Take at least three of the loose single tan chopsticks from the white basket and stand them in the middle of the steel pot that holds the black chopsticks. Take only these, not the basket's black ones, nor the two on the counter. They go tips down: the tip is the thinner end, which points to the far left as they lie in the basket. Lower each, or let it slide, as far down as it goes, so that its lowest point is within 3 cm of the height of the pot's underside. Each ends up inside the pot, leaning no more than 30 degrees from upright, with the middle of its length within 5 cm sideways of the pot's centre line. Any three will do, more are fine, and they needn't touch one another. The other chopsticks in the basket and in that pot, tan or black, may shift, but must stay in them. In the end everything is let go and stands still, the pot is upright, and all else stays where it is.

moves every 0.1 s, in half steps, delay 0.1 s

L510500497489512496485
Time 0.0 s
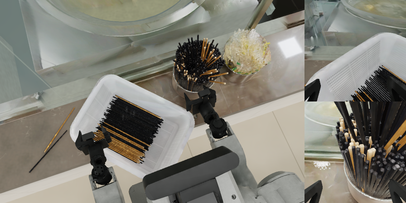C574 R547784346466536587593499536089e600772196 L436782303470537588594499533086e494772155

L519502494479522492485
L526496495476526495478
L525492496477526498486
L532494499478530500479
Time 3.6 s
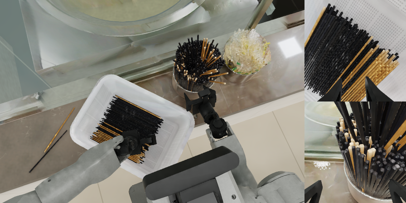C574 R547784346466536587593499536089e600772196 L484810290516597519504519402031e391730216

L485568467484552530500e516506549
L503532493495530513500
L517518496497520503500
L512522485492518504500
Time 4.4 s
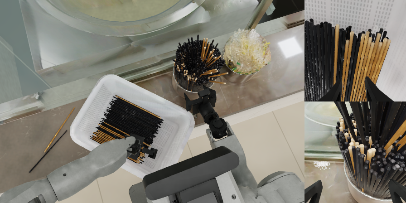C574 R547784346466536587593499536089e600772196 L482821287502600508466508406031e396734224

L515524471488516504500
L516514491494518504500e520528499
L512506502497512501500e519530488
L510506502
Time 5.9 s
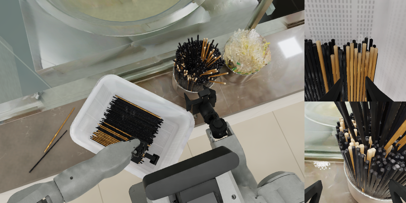C574 R547784346466536587593499536089e600772196 L485826281500600500456500410031e400741221

L556548465492502486500
L555548463492504488500e536548473
L535532475495502492500e528538472
L522528481
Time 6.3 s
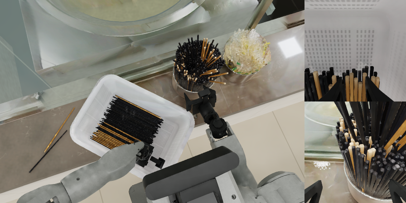C574 R547784346466536587593499536089e600772196 L494834276509600496454500411031e404746219

L513526488
L503520499
L502512501
L488504508503502503500e504506489
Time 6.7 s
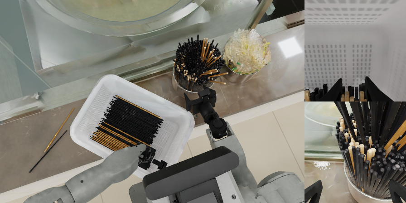C574 R547784346466536587593499536089e600772196 L495838274509599494454499411031e407749217

L475502514504500506500e500504487
L481502506
L484504503502500505500
L479504505504500508500
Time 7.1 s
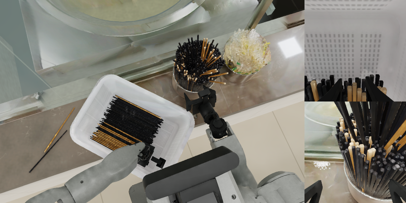C574 R547784346466536587593499536089e600772196 L493838278507600497454501411031e407750216

L479502505504500508500
L481500506502500507500
L482500508502500507500
L482500508504498506500
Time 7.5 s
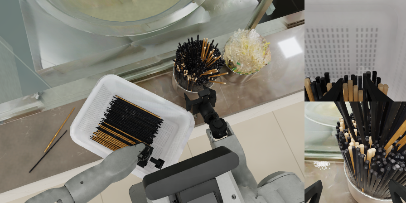C574 R547784346466536587593499536089e600772196 L490838278503600498453500411031e407750216

L482500508504498506500
L488500504
L492500504e503504493
L495500502e503504493
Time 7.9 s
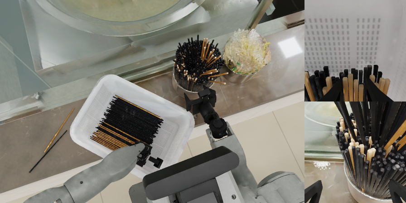C574 R547784346466536587593499536089e600772196 L488838279500600500454500411031e406749217

hold
L497502497
hold
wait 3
L498500499500500500469
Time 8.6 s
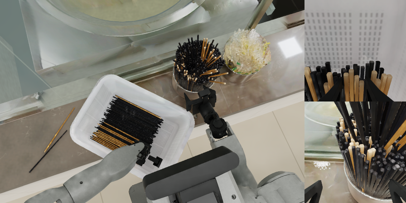C574 R547784346466536587593499536089e600772196 L488838280500600500454500411031e406749216

L498500499500500500469
L497500501500500500476
L499500502500500500477
L500500500500500500477
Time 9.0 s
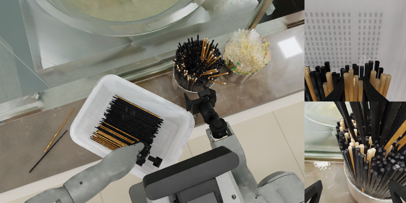C574 R547784346466536587593499536089e600772196 L488838280500600500454500411024e406749216

L501464503
L502428505
L509398510493502489490
L512382526491500478490
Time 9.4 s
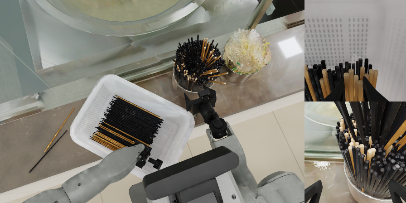C574 R547784346466536587593499536089e600772196 L489828277503600496454497411024e404746216

L509380533491496473490
L512386526489492472490
L519392522487490472490e490488498
L522392526487488472490e496494500
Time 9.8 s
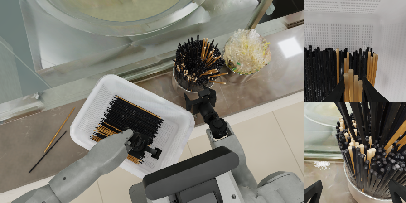C574 R547784346466536587593499536089e600772196 L491804285523597489459499409024e399741218

L527396525490486471490
L528398528490488471490
L527400530489488472490
L530398535491486473490
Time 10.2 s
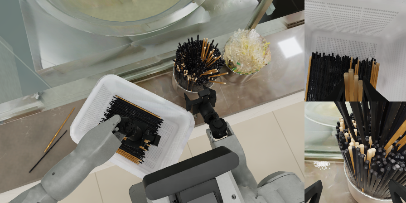C574 R547784346466536587593499536089e600772196 L496783290544589484468499405024e399740219

L533396542493486472490
L536396541493488472490
L538398542493488472490
L538400546495486474490
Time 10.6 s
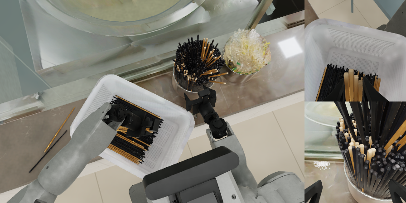C574 R547784346466536587593499536089e600772196 L502762299562577486479499402024e401741224

L539400549496486475490
L542400548497488473490
L542400552498488471490
L542402552499488474490
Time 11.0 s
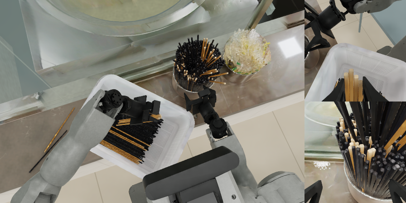C574 R547784346466536587593499536089e600772196 L508743309576565490489499401024e407744232

L544402553498488476490
L546400554500488477490
L547400556501486475490
L547402556501488475490
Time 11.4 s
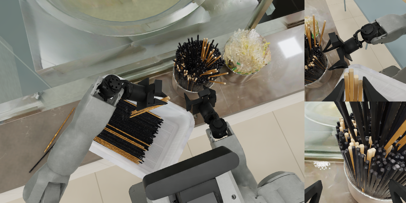C574 R547784346466536587593499536089e600772196 L516724320586552499500499400024e415746242

L547406556500488477490e547498563
L548406559501488479490e546492566
L546402560503488480490
L549402563505488481490
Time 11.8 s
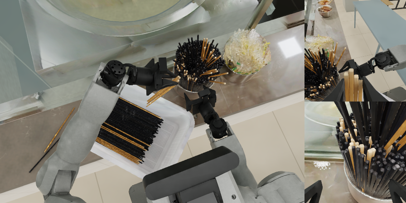C574 R547784346466536587593499536089e600772196 L523706333592539509510499401024e425747253

L554408561503490480490
L554406561503488482490e558480567
L555410563504488484490e554472567
L553408565506488485490
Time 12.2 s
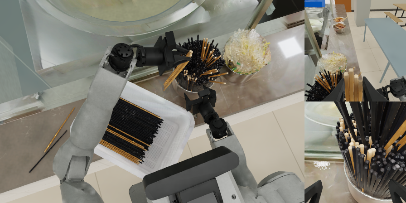C574 R547784346466536587593499536089e600772196 L533690347594527519520499402024e438745266

L551412570505488487490
L560416567503490486490e561460566
L554428561504490491490e543452557
L547434550504492495490
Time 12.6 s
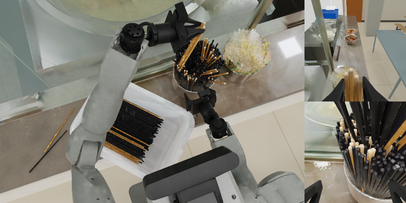C574 R547784346466536587593499536089e600772196 L542676362594520529530499405024e448739277

L529458526
L513478505
L503494497
hold
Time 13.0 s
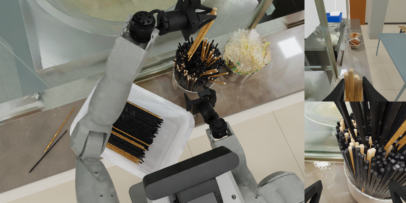C574 R547784346466536587593499536089e600772196 L546670365593518531532501405024e453735282

hold
L503496499
L503496499
L501498498
L517504523504496489490
L536508548508492479490
L546520554507492477490
L543546533502496484490e523522489
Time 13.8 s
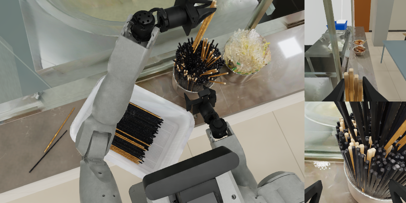C574 R547784346466536587593499536089e600772196 L548671373593506537537501407024e457738280

L529560524502498490490e500522483
L513570522502498494490
L499568521501496496490
L500574506
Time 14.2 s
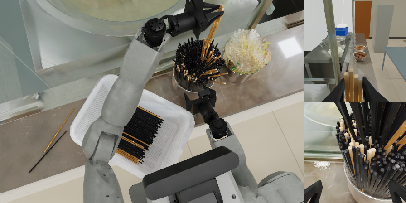C574 R547784346466536587593499536089e600772196 L554682377593500538538501407024e460743277

L497580501
L500556500
L500556500
L501564498
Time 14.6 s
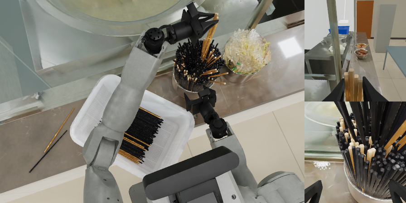C574 R547784346466536587593499536089e600772196 L554696377592501538538500408024e459749272

L498574499
L498552499
L500560500
L501564498
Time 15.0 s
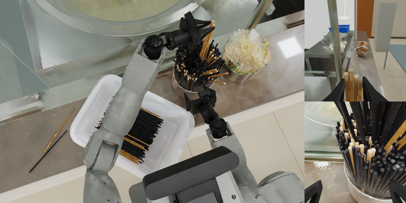C574 R547784346466536587593499536089e600772196 L553708377592500538538500408024e459753268

L501576498
L500554500
L500558500
L501566498
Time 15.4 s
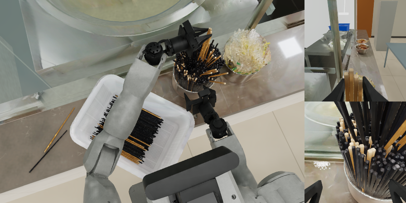C574 R547784346466536587593499536089e600772196 L553720377592500538538501408024e459756264

L501576496
L498552499
L498558499
L501564498
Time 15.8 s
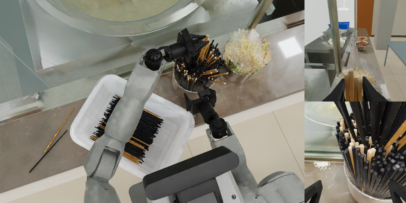C574 R547784346466536587593499536089e600772196 L553730377592500538538500408024e459758261

L503574497
L500554500
L501558498
L501564498
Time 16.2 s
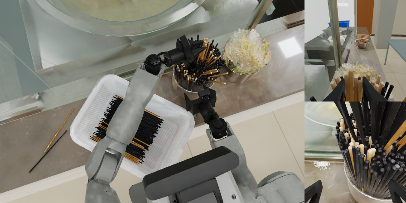C574 R547784346466536587593499536089e600772196 L553742378592500538538500408024e460760258

L503574497
L501556498
L504564495
L504574495
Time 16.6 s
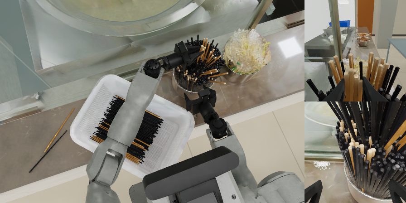C574 R547784346466536587593499536089e600772196 L553751378592499538538502408024e461762257

L503588499
L504568495
L505548493
L504534495
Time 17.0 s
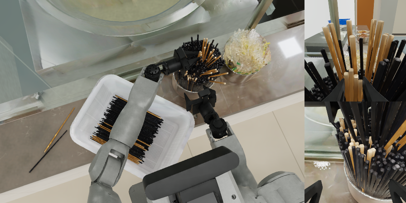C574 R547784346466536587593499536089e600772196 L553763378592499539539501408024e463763255

L503524499497500501514
L505518498497500501509
L506512496497500501507
L504512495
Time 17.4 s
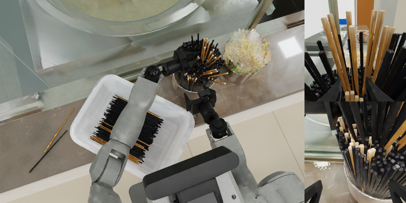C574 R547784346466536587593499536089e600772196 L552764378592499539539501408032e463763255

L504512495
L504510495
L503460497
L503410497
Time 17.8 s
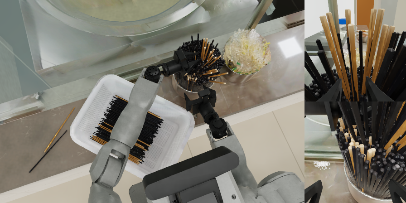C574 R547784346466536587593499536089e600772196 L553765377592502539539499408032e463763255

L503366499
L499356502505502498500
L493352506507500498500e498482527
L493360506e503482527
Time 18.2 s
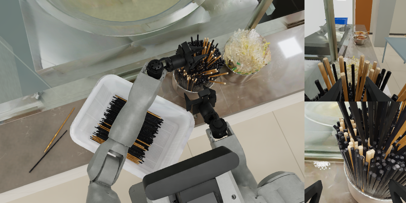C574 R547784346466536587593499536089e600772196 L554742376593502538538499407032e461761257

L499414502
L508464496
L508494496
hold
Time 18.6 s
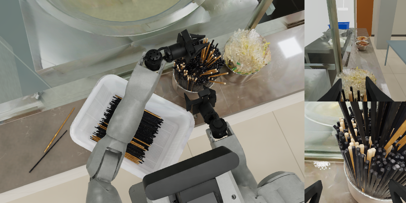C574 R547784346466536587593499536089e600772196 L554730377593501538538501407032e461759260

L497494503
L497492501
L498494499
hold
